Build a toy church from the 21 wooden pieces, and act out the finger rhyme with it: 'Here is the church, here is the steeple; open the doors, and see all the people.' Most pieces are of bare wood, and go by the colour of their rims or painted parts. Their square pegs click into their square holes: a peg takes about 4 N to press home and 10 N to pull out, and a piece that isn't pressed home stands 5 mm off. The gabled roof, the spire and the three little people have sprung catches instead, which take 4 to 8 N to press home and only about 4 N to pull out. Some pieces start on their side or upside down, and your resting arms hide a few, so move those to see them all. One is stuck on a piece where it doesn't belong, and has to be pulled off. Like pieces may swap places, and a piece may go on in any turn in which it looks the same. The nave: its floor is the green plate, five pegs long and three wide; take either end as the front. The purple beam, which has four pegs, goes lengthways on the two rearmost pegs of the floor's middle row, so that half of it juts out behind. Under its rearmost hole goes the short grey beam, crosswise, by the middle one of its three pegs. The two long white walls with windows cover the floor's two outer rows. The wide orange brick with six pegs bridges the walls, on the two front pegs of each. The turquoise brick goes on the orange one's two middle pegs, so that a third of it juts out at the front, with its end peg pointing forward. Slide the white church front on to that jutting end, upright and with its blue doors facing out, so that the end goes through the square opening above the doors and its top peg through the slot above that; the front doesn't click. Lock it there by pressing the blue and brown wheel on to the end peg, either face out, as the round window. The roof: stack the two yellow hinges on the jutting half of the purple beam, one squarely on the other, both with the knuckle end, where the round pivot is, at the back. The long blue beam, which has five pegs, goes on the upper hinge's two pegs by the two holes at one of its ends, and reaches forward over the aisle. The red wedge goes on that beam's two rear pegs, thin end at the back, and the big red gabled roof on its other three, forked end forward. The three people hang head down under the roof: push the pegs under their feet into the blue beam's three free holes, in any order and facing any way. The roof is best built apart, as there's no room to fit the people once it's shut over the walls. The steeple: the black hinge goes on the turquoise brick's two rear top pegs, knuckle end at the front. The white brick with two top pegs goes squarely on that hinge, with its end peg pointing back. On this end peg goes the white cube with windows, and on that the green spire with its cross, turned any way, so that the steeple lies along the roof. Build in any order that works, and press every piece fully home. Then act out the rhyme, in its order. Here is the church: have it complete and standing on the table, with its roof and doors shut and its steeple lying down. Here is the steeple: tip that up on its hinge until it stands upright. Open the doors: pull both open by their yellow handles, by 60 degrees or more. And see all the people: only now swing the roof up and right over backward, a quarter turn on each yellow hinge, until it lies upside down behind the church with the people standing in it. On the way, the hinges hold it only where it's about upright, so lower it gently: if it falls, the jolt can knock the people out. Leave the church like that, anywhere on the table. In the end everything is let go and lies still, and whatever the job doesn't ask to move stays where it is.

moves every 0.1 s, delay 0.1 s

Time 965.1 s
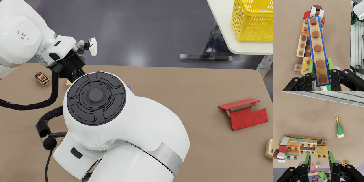C551 R481634316487595528402493481043e589553234 L470644362555582483522466408032e398554264

R500500500 L499499503516511502490
L498499503515511502490
R500500499 L498502503513511502490
L499504502513510502490
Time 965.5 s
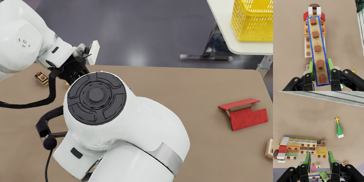C551 R481634316487595528402493481043e589553234 L469643363551586493506488401032e397553259

L500507501509506501490
L499508500505502500490
L500509501502502500490
L501507502
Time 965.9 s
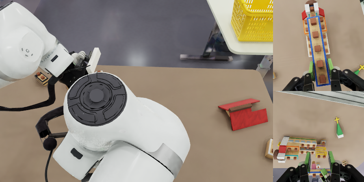C551 R481634315487595528402492481043e589553233 L469646363549587497498498400032e397553258

L501507501
L501506501
L501506500
L501503501
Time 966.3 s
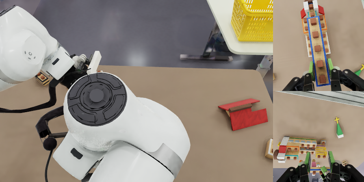C551 R481634315487595528402492481043e589553233 L469649363549587497496499400032e397553259

hold
hold
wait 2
L500503501502500500490
L499506501
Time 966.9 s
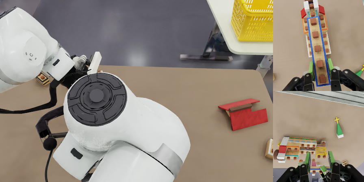C551 R481634315487595528402492481043e589553233 L469650364549587498497499400031e398553260

L500513500
L500516500
L501512502
L501510501
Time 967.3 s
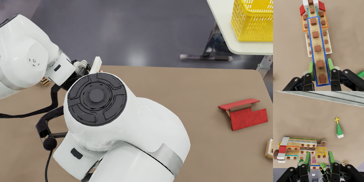C551 R481634315487595528402492481043e589553233 L469654364549587498497500400031e398553261

L501508500
L500512500
L500510501
L501507501
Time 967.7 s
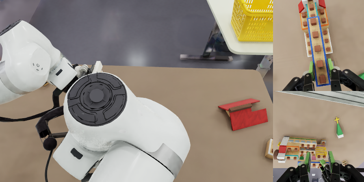C551 R481634315487595528402492481043e589553233 L468658364549587499497500400031e399554262

L501506500
L501508500
L501508501
L501505501
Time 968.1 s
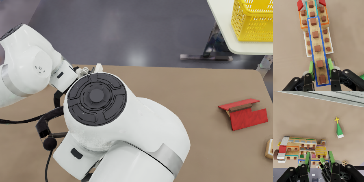C551 R481634315487595528402492481043e589553233 L469661364549587499497500400031e399554264

L500502500
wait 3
L500502500
L500503500
L501504500
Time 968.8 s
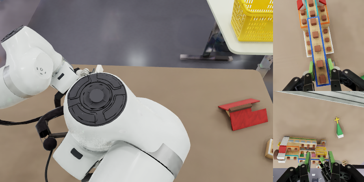C551 R481634315487595528402492481043e589553233 L469662364549587499497500400031e399554264

L502505500
L502505500
L501505501
L501505501
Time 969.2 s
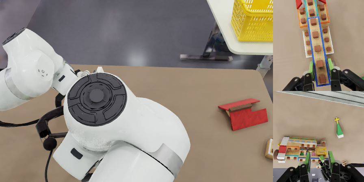C551 R481634315487595528402492481043e589553233 L469664364549587499497500400031e399554265

L501506501
L501505501
L500502501
hold
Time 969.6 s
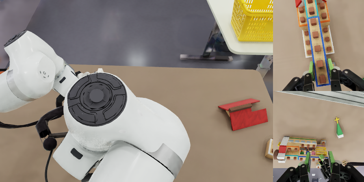C551 R481634315487595528402492481043e589553233 L469665364549587499497500400031e400554266

hold
L500503500
L500506500
L500508500
L500509500
L500509500
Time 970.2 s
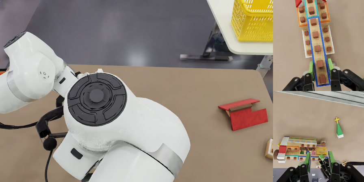C551 R481634315487595528402492481043e589553233 L469666364550587499497501400031e400554266

L500507500
L500505500
L500502500
L500499500
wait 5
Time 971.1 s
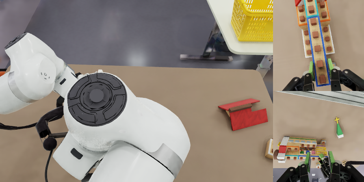C551 R481634315487595528402492481043e589553233 L469667364549587499497501400031e400554267

hold
hold
L500500500500500500521
L500500500500500500521
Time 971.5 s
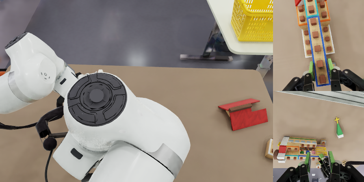C551 R481634315487595528402492481043e589553233 L469667364549587499497501400031e400554267

L500500500500500500521
L500501500500500500513
L497498500
L495494500
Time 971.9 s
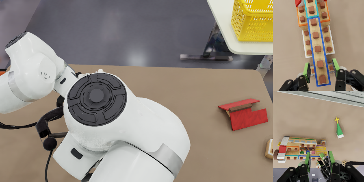C551 R481634315487595528402492481043e589553233 L469666364549587499497501400052e400554266

L489484500500499500500
L485478500499498500500
L481481504497495501500
L481488507494492502500
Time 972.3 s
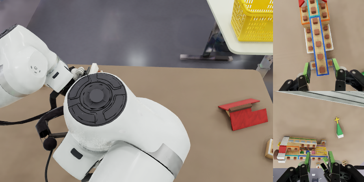C551 R481634315487595528402492481043e589553233 L464660365549587500500500400052e398554263

L481499512493487504500
L482503514492485504500
L482506515492484504500
L483505516492484504500
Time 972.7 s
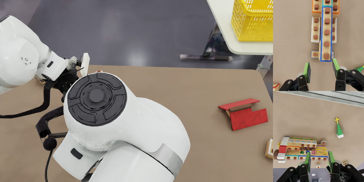C551 R481634315487595528402492481043e589553233 L456659369545589500519490402052e397554264

L482504516492484504500
L482504515492484504500
L481505515492484504500
L482505515493484504500
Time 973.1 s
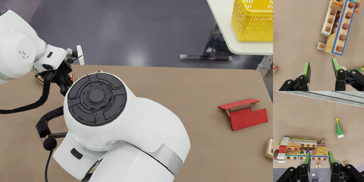C551 R481634315487595528402492481043e589553233 L449660376540592500543481412052e398554268

L483505515493483504500
L482505515493483504500
L482505516493484504500
L482504516494484504500
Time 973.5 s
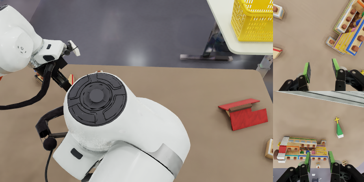C551 R481634315487595528402492481043e589553233 L441662382535594500565476428052e397556273

L482505515494483504500
L482505515494483504500
L482505515494483504500
L482504516495483504500
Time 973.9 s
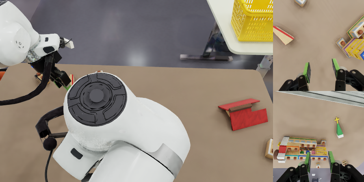C551 R481634315487595528402492481043e589553233 L433664388529596500582475449052e397557278

L482504515495483504500
L482504515495483504500
L482505515496483504500
L483505516496483504500
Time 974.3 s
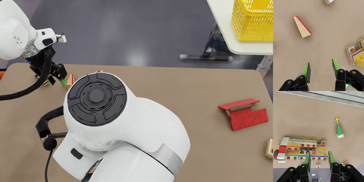C551 R481634315487595528402492481043e589553233 L426666394524597500594477474052e397559283

L483505515496482504500
L482505516496482504500
L482505515497483504500
L482505515497483504500
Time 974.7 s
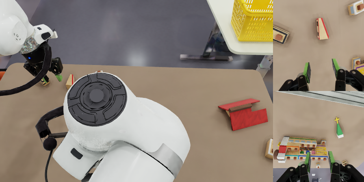C551 R481634315487595528402492481043e589553233 L419667400519598500598481498052e397561288

L483505515497482504500
L483505516497482504500
L483505516497483504500
L482505515497483504500
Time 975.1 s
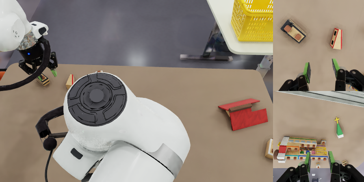C551 R481634315487595528402492481043e589553233 L411669406513599500596487525052e397563292

L482505516498482504500
L483505515499482504500
L483504515499482504500
L483505515499483504500
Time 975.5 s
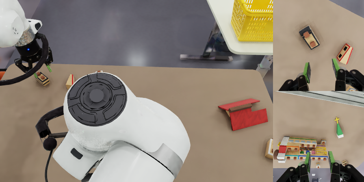C551 R481634315487595528402492481043e589553233 L404671412508600500587493550052e397566298

L490503510499490503500
L492504508499492502500
L492503508499490502500
L488504510500489502500
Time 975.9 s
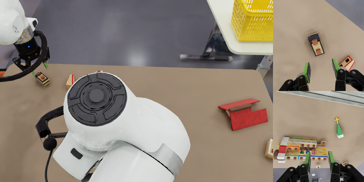C551 R481634315487595528402492481043e589553233 L398672417503600500575498567052e397569302

L495504507500494501500
L498504504500497501500
L498506504500497501500
L496507505500496501500
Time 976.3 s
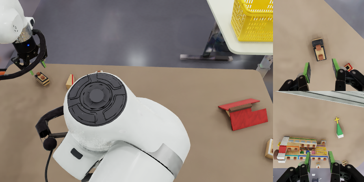C551 R481634315487595528402492481043e589553233 L395673419501600500569499573052e397571304

L497507505500496501500
L498504504
L500505502
L500507502
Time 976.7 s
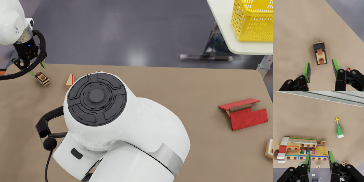C551 R481634315487595528402492481043e589553233 L394675420500600500565500576052e398572306

L500506502
L501504502
hold
hold
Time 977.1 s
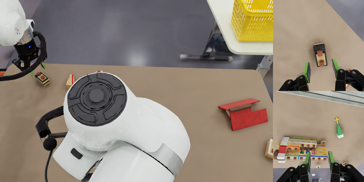C551 R481634315487595528402492481043e589553233 L393677420500600500565500576052e398573306

hold
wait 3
L501508499
L502516498
L502522498
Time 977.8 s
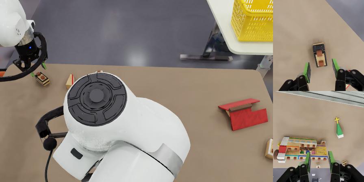C551 R481634315487595528402492481043e589553233 L394678420500600500565500576052e398573307

L501518500
L500513501
L500510500
L500508500
